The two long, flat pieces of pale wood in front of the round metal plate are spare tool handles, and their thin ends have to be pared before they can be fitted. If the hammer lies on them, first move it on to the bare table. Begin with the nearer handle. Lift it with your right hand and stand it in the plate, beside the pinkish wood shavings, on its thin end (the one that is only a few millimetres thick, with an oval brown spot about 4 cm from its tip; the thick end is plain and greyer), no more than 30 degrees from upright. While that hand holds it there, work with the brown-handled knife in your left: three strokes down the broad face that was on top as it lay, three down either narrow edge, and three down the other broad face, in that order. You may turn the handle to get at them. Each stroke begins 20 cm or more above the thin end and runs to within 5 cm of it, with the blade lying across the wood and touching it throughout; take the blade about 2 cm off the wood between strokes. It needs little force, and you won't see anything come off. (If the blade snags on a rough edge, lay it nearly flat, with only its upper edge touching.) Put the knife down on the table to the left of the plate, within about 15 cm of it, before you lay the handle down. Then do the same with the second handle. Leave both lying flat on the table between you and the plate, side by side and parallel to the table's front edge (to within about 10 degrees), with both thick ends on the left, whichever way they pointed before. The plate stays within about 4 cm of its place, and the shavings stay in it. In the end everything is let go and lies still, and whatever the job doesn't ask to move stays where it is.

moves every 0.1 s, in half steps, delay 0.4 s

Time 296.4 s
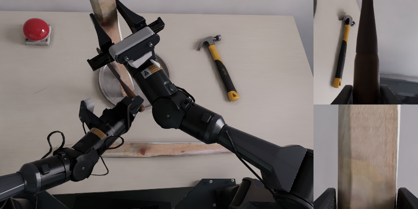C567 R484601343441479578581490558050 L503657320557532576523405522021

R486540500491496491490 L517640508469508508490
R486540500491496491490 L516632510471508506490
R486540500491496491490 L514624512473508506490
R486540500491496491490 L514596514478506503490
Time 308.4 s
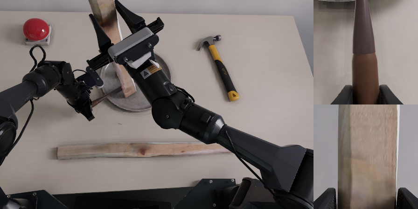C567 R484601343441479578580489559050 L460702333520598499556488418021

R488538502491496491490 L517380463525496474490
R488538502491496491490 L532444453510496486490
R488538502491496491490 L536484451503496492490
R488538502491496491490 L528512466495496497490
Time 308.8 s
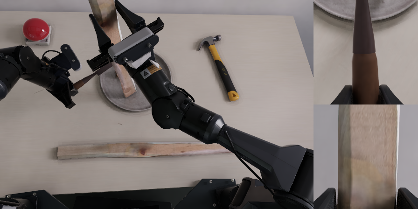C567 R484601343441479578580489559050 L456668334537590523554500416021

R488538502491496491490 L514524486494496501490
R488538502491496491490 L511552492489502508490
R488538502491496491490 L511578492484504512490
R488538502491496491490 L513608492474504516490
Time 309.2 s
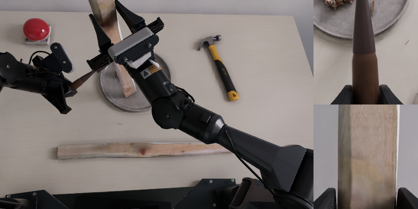C567 R484601343441479578580489559050 L459663328540588526556499417021

R488538502491496491490 L515622492470504518490
R488536502491496493490 L515624494471504520490
R488536502491496493490 L514624496471502520490
R488538502491496491490 L514620498473502520490
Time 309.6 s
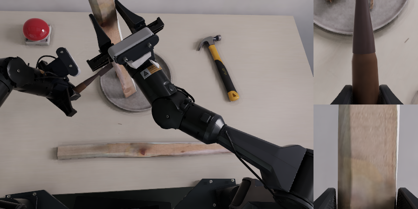C567 R484601343441479578580489559050 L461674328534592519555496417021

R488536502491496491490 L516614502474502520490
R488536502491496491490 L515590506482500517490
R488536502491496493490 L513572506486500512490
R488536502491496493490 L509546505493500507490
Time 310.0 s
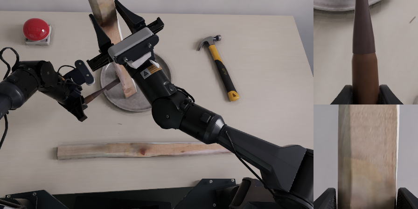C567 R484601343441479578580489559050 L462692327525597504555489417021

R488538502491496493490 L509530505497500505490
R488536502491496491490 L486498528502498500490
R488536502491496491490 L463474552507498495490
R488536502491496491490 L438456565507490495490
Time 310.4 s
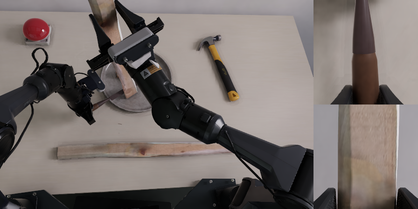C567 R484601343441479578580489559050 L464705327517598494555485418021

R488536502491496493490 L422448563504482497490
R488536502491496493490 L430472564505470503490
R488536502491496493490 L441498569505462509490
R488536502491496491490 L439518567508456513490
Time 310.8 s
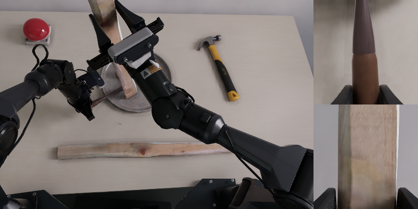C567 R484601343441479578580489559050 L460702334518598497556487418021

R488536502491496491490 L432526562508454515490
R488536502491496491490 L438540547508462511490
R488536502491496493490 L450552535507470507490
R494520499494496497490 L473556520505480503490
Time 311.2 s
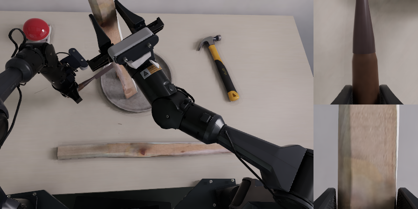C567 R484601343441479578580489559050 L448700345513599503571492430021

R499502496498498498490 L487556510502488502490
R503488495500498500490 L494548501500494500490
R507472495503498504490 L496540499
R507456493 L496530499
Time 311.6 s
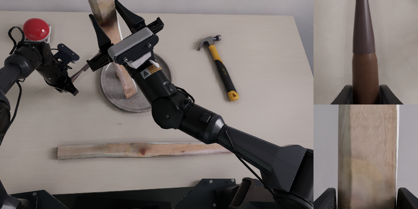C567 R484601343441479578580489559050 L441706350508599508580498440021

R507440495 L496522501
R507424495 L498516500500496500525
R513408494505502507490 L498512498500496498525
R519410493508504511490 L498510498500496498520
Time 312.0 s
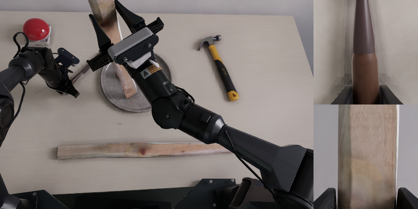C567 R483601343440480577580489559050 L441711350507599507581498441021

R525410492512504514490 L498510498
R529410490514504516490 L498510498
R529410490516504516490 L497510496
R531410490517506518490 L499508496
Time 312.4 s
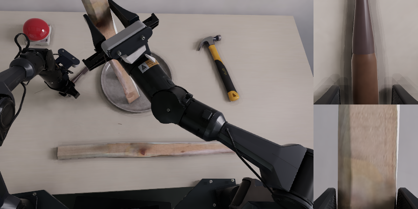C567 R480601344437489577578488562050 L440712350507599508581499441044

R531408492517506518490 L499506496
R531418492514506516490
R527436492512506512490
R518464496507504507490
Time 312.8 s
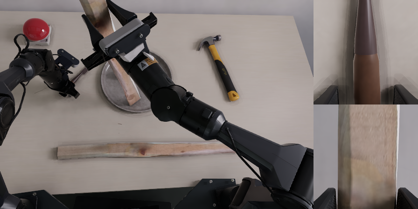C567 R480599343437488576577489562050 L440713350508599508582498442044

R506490499
R498506500
R496508501
R496508501
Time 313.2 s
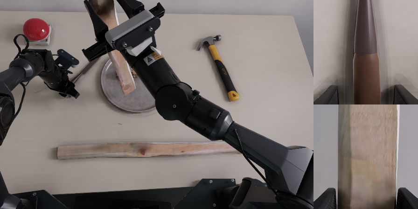C567 R484589343440479577580490559050 L440713350508599508582498442044

R496508501
R503486494501494494490 L500482498
R510464486501488492490 L500462498
R522458471503480481490 L485432506506494501500
R532458455507474475490 L470404516514490500500
R521496445503468465490 L451392527522486501500
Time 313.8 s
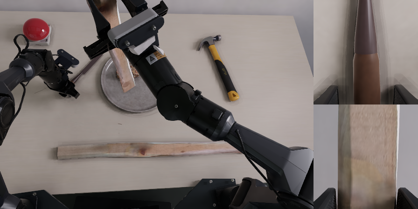C567 R484589343440479577580490560050 L440713350508599508582498442044

R504534439498464456490 L440392531526484500500
R495556450498468454490 L433394529528482500500
R497568462498476456490 L433396526528484500500
R500578472496480456490 L442408520526486500500
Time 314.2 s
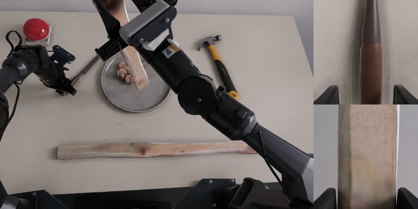C567 R488583337429485568570480568050 L437703351509599513584500446044

R503586477494484456490 L452420517522488501500
R503596481490484457490 L471446512514494502500
R504602483486486458490 L487466508510498501500
R506608487484490458490 L497476508506500501500
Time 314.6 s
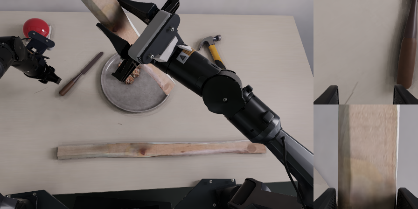C567 R488592330418504556552465578050 L426689355507596526589506455044

R507610491482492458490 L499478508506500501500
R507616495480492456490 L501478506506500501500
R508622499478494457490 L501478506
R508626499476494457490 L501482506
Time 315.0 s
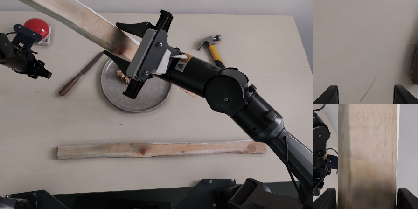C567 R489607327417527549535457583050 L423685356506595531591508458044

R510626499476496459490 L501488506
R512628496476496459490 L501492506
R514628496474496459490 L499494504
R513630492474494459490 L498496502
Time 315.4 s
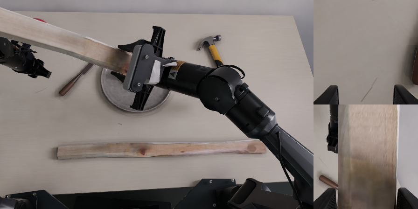C567 R491624326424550542521458588050 L423683356506595532590509458044

R514630488472494459490
R514630484472496461490
R515632480470496462490
R517634475470496462490
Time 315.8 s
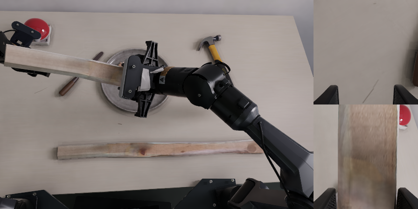C567 R493646326439572532508465593050 L423683357505594533590509458044

R518636471468496462490
R520636467469496464490
R521638463467496466490
R524638458467498466490
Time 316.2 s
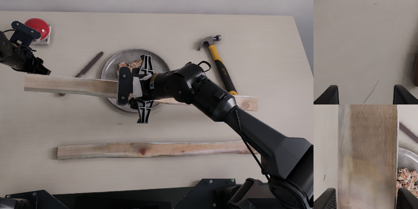C567 R496663325453585522501475597050 L422682357505594533590510458044

R528638454467500468490
R526624458472502474490
R525608464479504479490
R517578475486504488490
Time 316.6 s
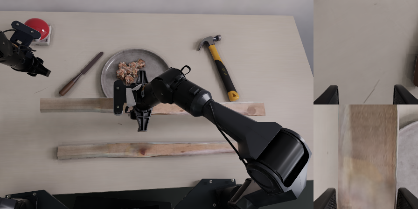C567 R498683322468594509496489599049 L422682357505594533590510458044

R510556484493502493490
R506534487494502497490
R506522485494500497490
R508516483493500495490
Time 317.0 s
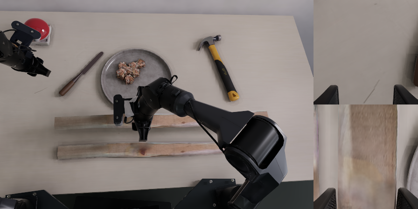C567 R502700318479598499496500600049 L422682357505594533590510458044

R507516481493500495490
R508516483493500495490
R508516483493500495490
R508514485494500497490
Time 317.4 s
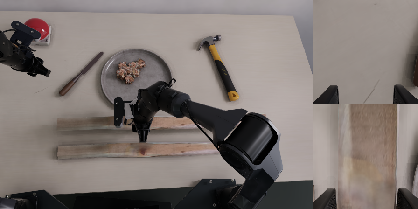C567 R502702318479598500497500600049 L422682357505594533590510458044

R504508487494502497490
R503504492
R499500496
R499498496
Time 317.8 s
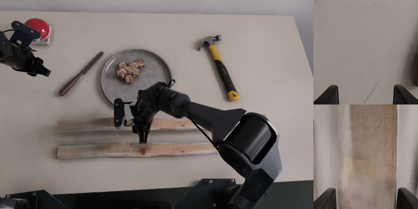C567 R502704317481598498496501600049 L422682357505594533590510458044

hold
hold
hold
hold
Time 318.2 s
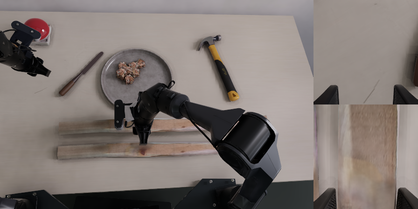C567 R503704316481598497497502600049 L422682357505594533590510458044

hold
R498518502
R498538502
R500548500
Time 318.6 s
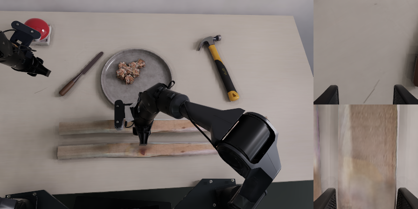C567 R503704316481598496497503600049 L422682357505594533590510458044

R500548500
R500538500
R500528502
R504522499502498502515
R508516497502498500515
R510514497500498498512
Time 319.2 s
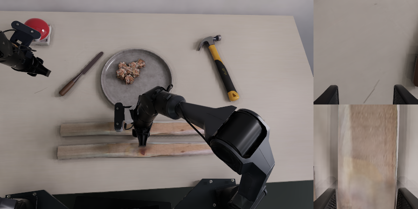C567 R502711316481598496498504600049 L422682357505594533590510458044

R510512497
R510512497
R510512497
R509512495
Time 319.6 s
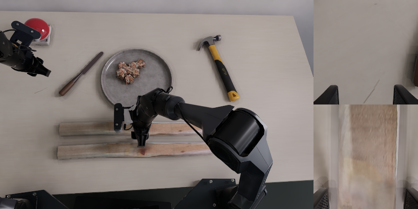C567 R501712316480598497498503600063 L422682357505594533590510458044

R506486497
R504462499
R499434504507500505500
R491410509514500512500
R488402514517500518500
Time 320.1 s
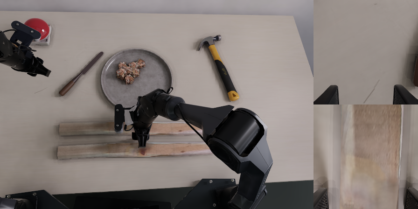C567 R502712316480598496497503600063 L422682357505594533590510458044

R488404514517500518500
R489406512517500518500
R489408512517500518500
R495436507512500511500
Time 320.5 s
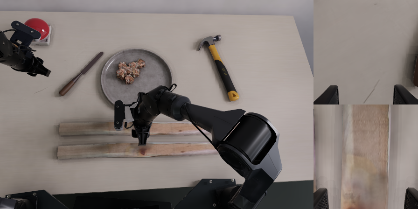C567 R500699318472596504497495600063 L422682357505594533590510458044

R497462505507500505500
R500482502
R500488502
R500488502
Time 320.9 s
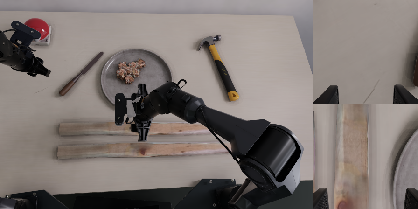C567 R498687319465593510498488599063 L422682357505594533590510458044

R500488502
R500490502
R500494502
hold
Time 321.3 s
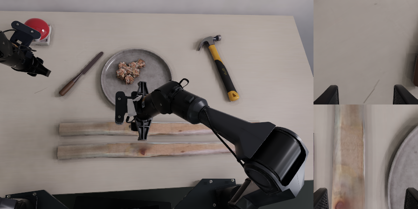C567 R498687319465593511498488599063 L422682357505594533590510458044

hold
hold
hold
hold
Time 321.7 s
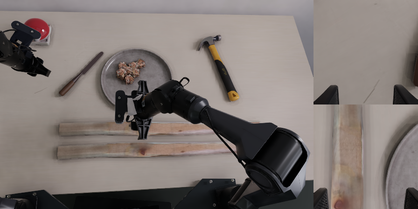C567 R498686319465593511498487599063 L422682357505594533590510458044

hold
hold
hold
hold
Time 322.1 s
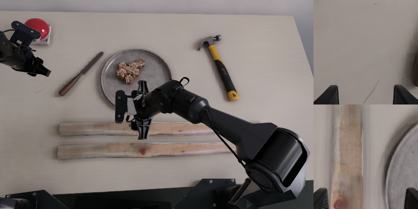C567 R498686319465593511498487599063 L422682357505594533590510458044

hold
hold
hold
hold
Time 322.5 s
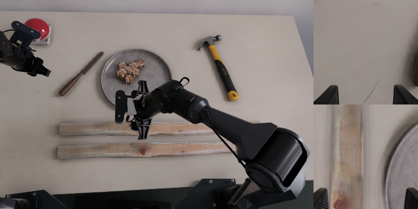C567 R498686319465593511498487599063 L422682357505594533590510458044

done
